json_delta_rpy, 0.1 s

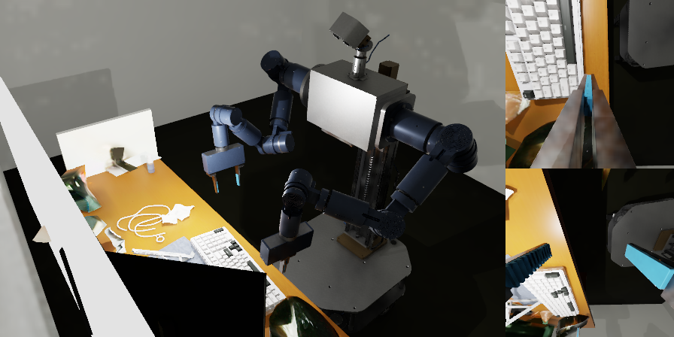R 443 -273 110, 3 20 -98, -99 14 0, 92. L 562 189 108, -1 -10 -99, -99 13 0, 0. Base. Head -22 51. Camera 1226 871 1141, -51 -65 -56, -78 62 0

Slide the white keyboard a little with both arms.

{"right": {"grip": 0.99}, "base": {"forward": 4.8, "left": 1.6, "turn_left": 0.0}}
